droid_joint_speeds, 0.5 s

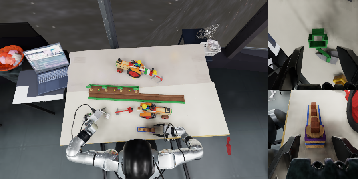R joints -21 -71 70 15 51 -53 50, 165 -127 23, 11 94 -32, 99 -11 1, 53. L joints -46 94 -52 -24 -48 66 -7, 259 337 59, 41 34 -85, -63 -57 -53, 53. Camera 77 4 1031, 37 1 -93, -3 -100 -2

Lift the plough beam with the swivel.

[-0.02, 0.02, 0.01, -0.09, -0.10, 0.10, -0.14, 0.79, 0.00, 0.00, 0.00, 0.00, 0.00, 0.00, 0.00, 0.35]
